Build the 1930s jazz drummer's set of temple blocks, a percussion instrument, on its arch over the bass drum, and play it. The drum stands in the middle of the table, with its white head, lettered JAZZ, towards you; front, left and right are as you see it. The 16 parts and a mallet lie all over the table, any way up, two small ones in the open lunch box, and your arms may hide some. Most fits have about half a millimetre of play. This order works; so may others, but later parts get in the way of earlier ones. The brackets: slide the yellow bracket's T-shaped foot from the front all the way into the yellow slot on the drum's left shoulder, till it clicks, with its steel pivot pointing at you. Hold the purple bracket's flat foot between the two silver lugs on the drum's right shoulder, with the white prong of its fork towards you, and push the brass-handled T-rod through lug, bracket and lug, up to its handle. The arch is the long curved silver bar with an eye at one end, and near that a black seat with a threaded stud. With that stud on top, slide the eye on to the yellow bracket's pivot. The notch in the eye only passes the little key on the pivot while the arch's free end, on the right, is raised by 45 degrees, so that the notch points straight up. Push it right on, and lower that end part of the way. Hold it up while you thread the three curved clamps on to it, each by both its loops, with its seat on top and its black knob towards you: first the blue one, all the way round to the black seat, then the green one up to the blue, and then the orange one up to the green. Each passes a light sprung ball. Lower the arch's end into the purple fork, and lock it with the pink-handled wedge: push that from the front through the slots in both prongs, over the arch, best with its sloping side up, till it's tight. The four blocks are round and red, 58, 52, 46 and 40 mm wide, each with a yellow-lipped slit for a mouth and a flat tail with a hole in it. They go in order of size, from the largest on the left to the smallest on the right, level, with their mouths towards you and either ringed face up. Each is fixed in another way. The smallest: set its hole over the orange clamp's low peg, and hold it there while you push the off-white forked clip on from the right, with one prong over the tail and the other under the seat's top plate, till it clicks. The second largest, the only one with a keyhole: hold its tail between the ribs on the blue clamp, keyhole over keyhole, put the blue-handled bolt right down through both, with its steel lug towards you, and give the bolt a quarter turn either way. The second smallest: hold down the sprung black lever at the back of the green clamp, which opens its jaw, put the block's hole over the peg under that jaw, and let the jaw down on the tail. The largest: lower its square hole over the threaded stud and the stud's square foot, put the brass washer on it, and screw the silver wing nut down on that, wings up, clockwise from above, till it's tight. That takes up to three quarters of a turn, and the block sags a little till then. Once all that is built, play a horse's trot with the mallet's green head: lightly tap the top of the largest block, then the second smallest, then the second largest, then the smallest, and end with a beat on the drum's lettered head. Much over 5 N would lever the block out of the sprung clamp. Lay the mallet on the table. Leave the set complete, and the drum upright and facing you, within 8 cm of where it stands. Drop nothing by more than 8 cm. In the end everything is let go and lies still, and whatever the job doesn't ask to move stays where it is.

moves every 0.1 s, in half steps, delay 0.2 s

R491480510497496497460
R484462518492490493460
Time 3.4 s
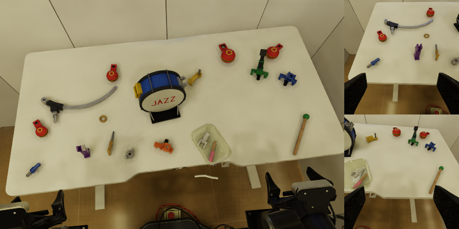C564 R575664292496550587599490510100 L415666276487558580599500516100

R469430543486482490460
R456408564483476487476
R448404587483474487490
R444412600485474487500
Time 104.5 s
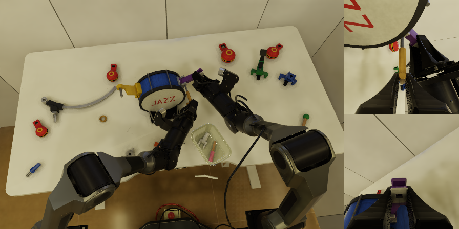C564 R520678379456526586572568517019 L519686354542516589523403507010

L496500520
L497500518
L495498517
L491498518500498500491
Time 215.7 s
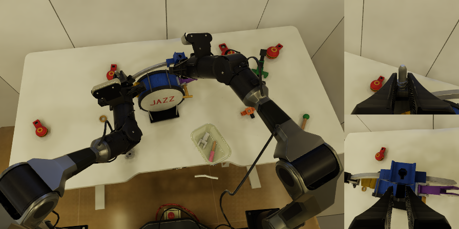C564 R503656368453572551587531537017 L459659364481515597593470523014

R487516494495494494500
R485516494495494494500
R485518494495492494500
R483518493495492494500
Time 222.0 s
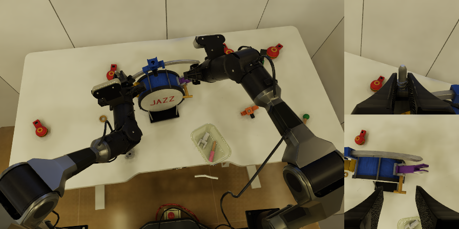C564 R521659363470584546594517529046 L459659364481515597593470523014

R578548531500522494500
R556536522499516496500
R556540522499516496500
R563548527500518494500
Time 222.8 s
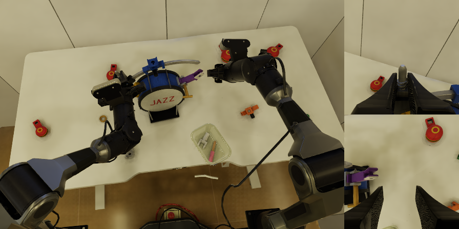C564 R541671372485585551599511510046 L459659364481515597593470523014

R573562529496522493500
R557550520497516495500
R558550521497516495500
R564554523497518495500
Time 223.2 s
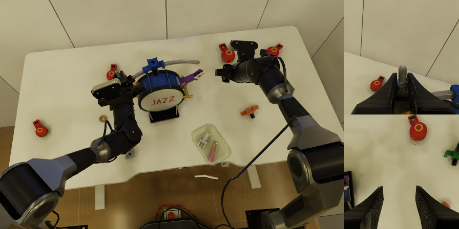C564 R550677376492586551600508502046 L459659364481515597593470523014

R573562527496520493500
R557552519495516494500
R558550517497516495500
R563552520497518495500
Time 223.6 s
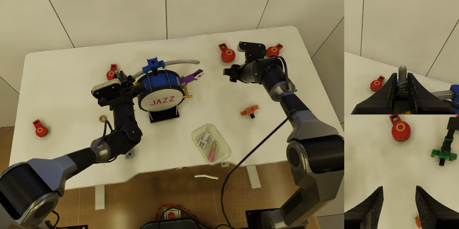C564 R559684380499586551600505494046 L459659364481515597593470523014

R574560525498522493500
R558550517497516495500
R557546519497516495500
R557542520499514496500
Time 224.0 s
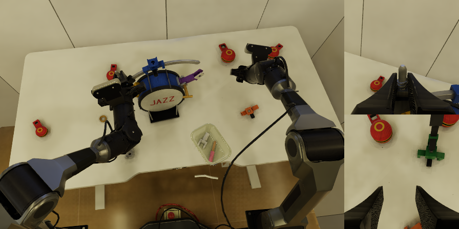C564 R568691383506587550599502485046 L459659364481515597593470523014

R556542522499516496500
R552536521499514496500
R543528519501512498500
R537522515501510498500
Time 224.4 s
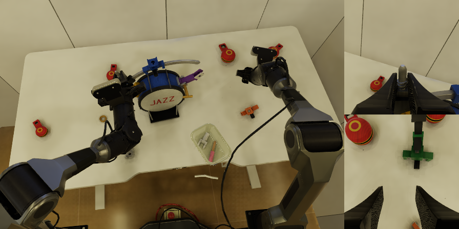C564 R576697386512587548598498478046 L459659364481515597593470523014

R532518513501510498500
R528516510501508498500
R524516509501508498500
R525516507501506498500
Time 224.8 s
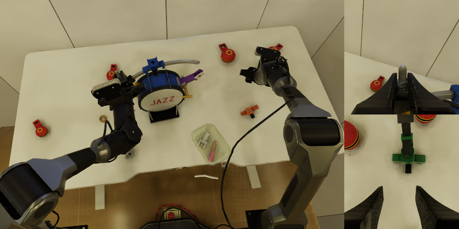C564 R580700388515587547597497475046 L459659364481515597593470523014

R524514509501506498500
R524514509500506500500
R519512506
R515510504
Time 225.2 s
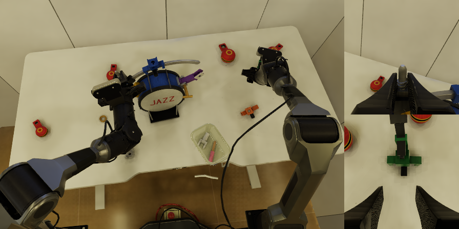C564 R582702389517587547596496473046 L459659364481515597593470523014

R512506503
R510506503
R510506501
R510506501
R510506501
R510506501
R510506501
R510506501
R508506500
R504506501
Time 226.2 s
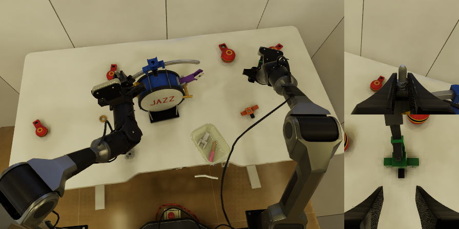C564 R583702389517587547596496472046 L459659364481515597593470523014

hold
hold
hold
hold
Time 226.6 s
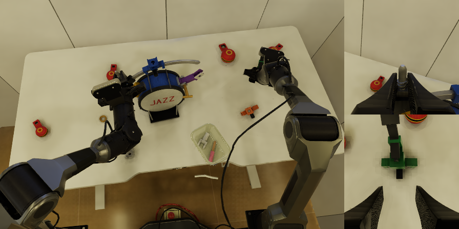C564 R584703389517587546596496471046 L459659364481515597593470523014

R501508504502500501475
R503516511502500501475
R505528518501500502488
R507536521
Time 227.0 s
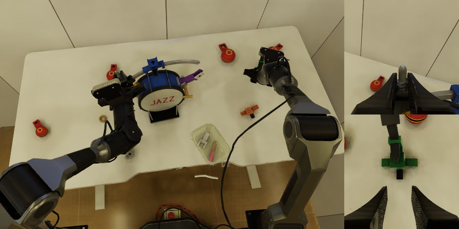C564 R584704390517587547596497471023 L459659364481515597593470523014

R506526516
R504522516
R502518515
R501514513
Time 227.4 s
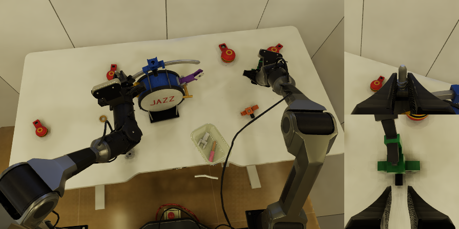C564 R585709393517587547595498470022 L459659364481515597593470523014

R501512511
R501512511
R503512511
R502510509
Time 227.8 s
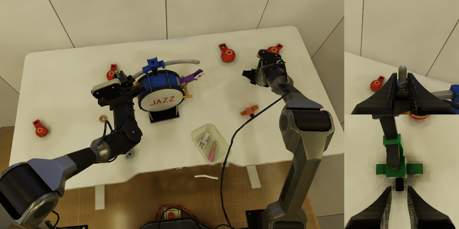C564 R585712395516587547595498470022 L459659364481515597593470523014

R502510509
R502510509
R502506507
R503502505
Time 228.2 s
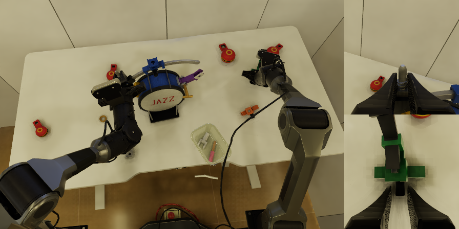C564 R585715396516587547596498470022 L459659364481515597593470523014

R501498502500500500478
R499498502500500500478
R500498500500500500489
R500498500500500500489
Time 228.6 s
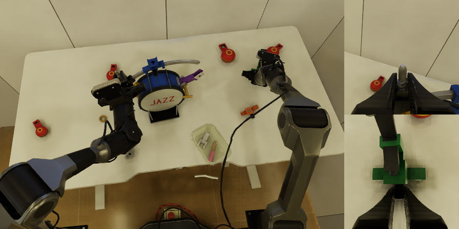C564 R586715396516587547595498470012 L459659364481515597593470523014

R500498500500500500489
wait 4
R500488500
R500480500
R497454497499498502490
R493430496
R470420487502490513490
R447420481503484526490
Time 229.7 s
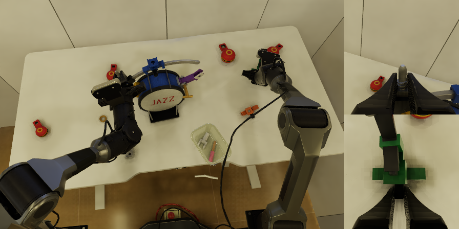C564 R585712396516588546596498471012 L459659364481515597593470523014

R429434473503478534490
R421450465500476537490
R439468468498480529490
R437468467498480529490
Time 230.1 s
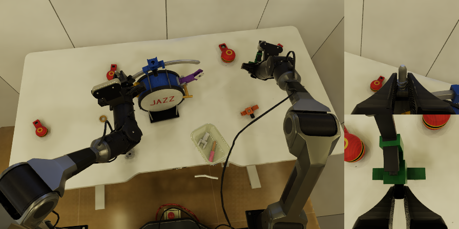C564 R576700394497587549597515480012 L459659364481515597593470523014

R431464464497478532490
R442468469499482527490
R437464467500480529490
R429462465499478533490
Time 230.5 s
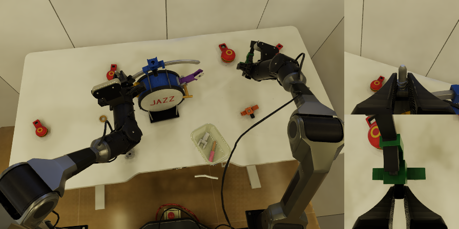C564 R566696390478586547595530489012 L459659364481515597593470523014

R440466468498480529490
R435462467499478531490
R429460463501476534490
R440464468500480527490
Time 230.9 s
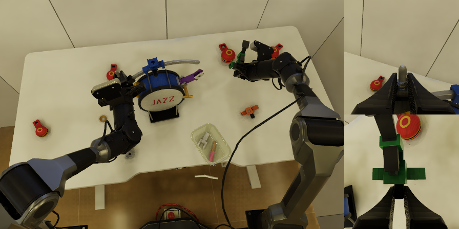C564 R556691386461581544589545497012 L459659364481515597593470523014

R435462467499478531490
R431458464499478533490
R437462465500480529490
R441464466500480527490
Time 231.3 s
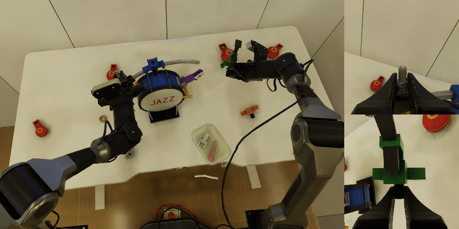C564 R547686383444573540581559506012 L459659364481515597593470523014

R444466469502482523490
R448466470502482523490
R454470472501484519490
R458474473501486517490
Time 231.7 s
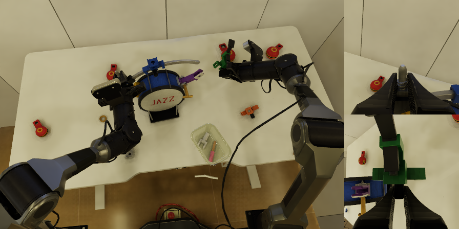C564 R540681380433565536572568511012 L459659364481515597593470523014

R465480477501488513490
R461478476501488513490
R458472473500486515490
R463476477501488513490
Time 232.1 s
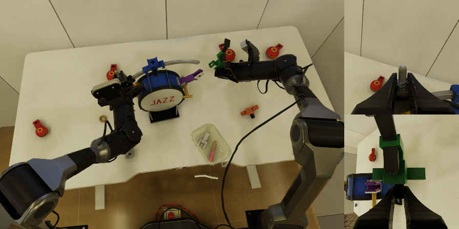C564 R537679379428561533567573513012 L459659364481515597593470523014

R473480480500490508490
R480486484500492506490
R484486485501494504490
R485488485501494504490
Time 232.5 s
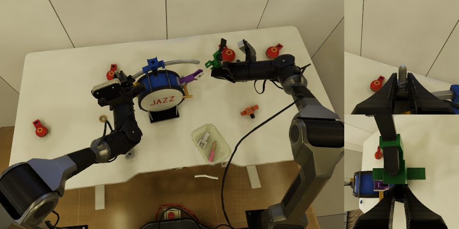C564 R534678377425558531564575515012 L459659364481515597593470523014

R485488485501494504490
R485488485501494504490
R485488485501494504490
R485488485501494504490
R487488488501494504490
R490492491
R495496494
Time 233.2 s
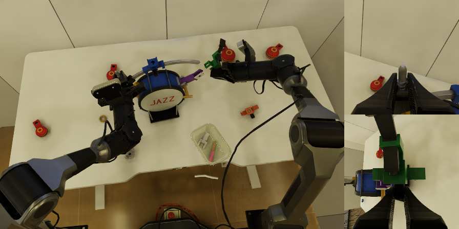C564 R532677376424557530563576516012 L459659364481515597593470523014

hold
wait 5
R495490496501502498490
R490482491501502496490
R486476492503502490490
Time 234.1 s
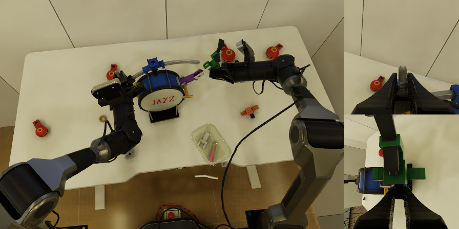C564 R532676375423556529562576517012 L459659364481515597593470523014

R485478496503504484490
R493490502502504486490
R500496508503506490490
R505498512504506495490
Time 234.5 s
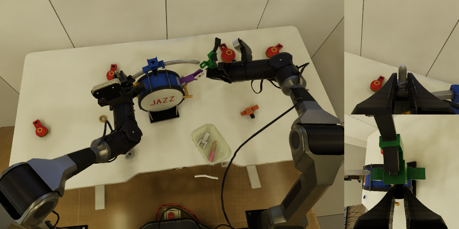C564 R528672372425560529565573518012 L459659364481515597593470523014

R508496515503506497490
R509498513501504496490
R509500513
R509498513503504497490
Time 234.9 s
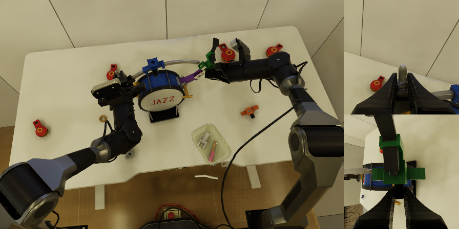C564 R528672372426560529566573518012 L459659364481515597593470523014

R507498512
R507500512
R505500512
R505500512
R507500510
R507500512
R507500512
R507500512
R507500512
R507500512
R505500510
R504500507
R503502505
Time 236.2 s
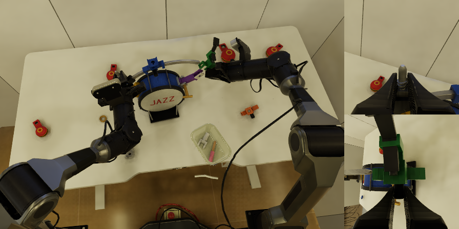C564 R528671373426561530567572518012 L459659364481515597593470523014

R501502502
hold
R503502503
hold
R499498504500502494490
R498494506501502490490
R500494506500502492490
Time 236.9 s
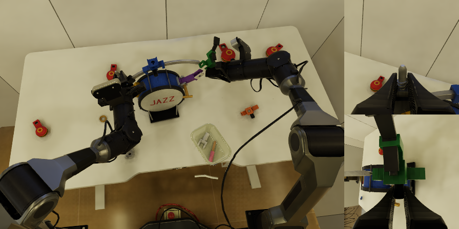C564 R528672373427561530567572518012 L459659364481515597593470523014

R499494504
R499494502
R499496502
hold
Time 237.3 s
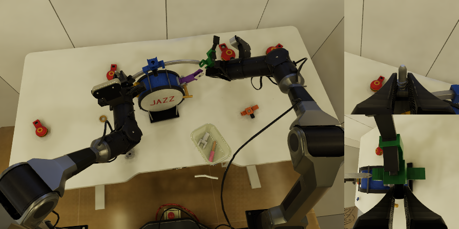C564 R529671374429564530570569518012 L459659364481515597593470523014

hold
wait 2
R494494498503502497490
R491492495504502495490
R489488495504502493490
